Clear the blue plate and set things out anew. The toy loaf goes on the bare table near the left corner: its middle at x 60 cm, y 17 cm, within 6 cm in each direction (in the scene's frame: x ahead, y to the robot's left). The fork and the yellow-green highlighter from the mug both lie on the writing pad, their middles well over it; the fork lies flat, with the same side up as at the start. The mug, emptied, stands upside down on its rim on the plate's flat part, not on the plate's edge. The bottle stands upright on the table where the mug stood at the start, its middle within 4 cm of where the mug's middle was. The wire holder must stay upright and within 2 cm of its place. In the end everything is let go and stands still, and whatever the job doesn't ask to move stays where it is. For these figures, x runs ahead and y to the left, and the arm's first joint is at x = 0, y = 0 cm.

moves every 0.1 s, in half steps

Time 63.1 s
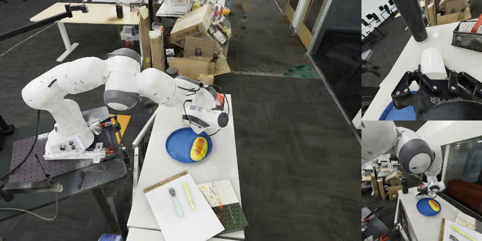C543 R512729500461559571592533523072e449614423

R511514503503506500490
R511514503503506500490
R504508501503506500517
R500504500503506500517
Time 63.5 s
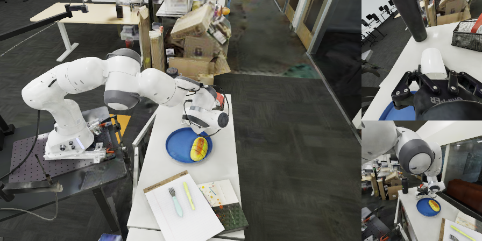C543 R512729500461559571592533523075e449614423

R504488501503506500517
R511472503503506500511
R518450505
R525430506
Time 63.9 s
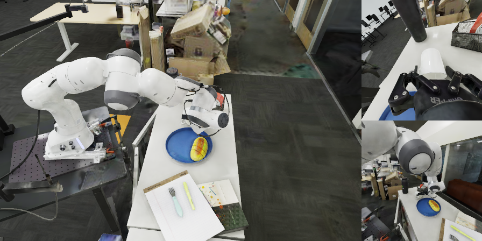C543 R512729501461559571592533522089e449614423

R525400515499500496500
R521376522497496494500
R505376534489490489500
R488384542485486484500
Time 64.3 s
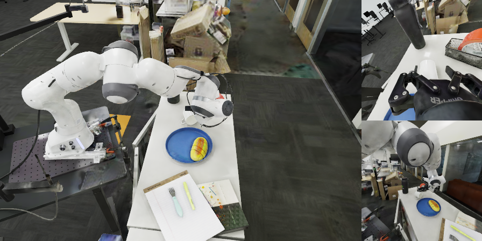C543 R517714505463561570593529524089e448607425

R467400549478480480500
R453414549472478477500
R448424545471478473500
R448428542469478471500
